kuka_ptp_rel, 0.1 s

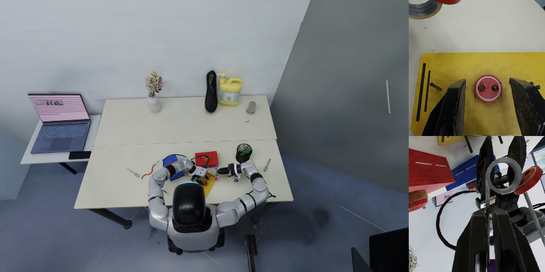R joints -56 -70 78 25 -102 7 -71, 276 -137 95, 8 92 -38, -91 22 34, 2. L joints -80 23 -95 39 -48 -12 -61, 246 -60 32, -39 -62 -69, -85 53 1, 36. Camera -195 -49 1213, 54 -1 -84, -5 -100 -1

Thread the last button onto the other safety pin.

R: GRIP(0.0)
L: PTP_REL {A1 0.49, A2 -0.40, A3 -0.06, A4 1.05, A5 0.24, A6 -0.68, A7 -0.13}
L: GRIP(35.8)
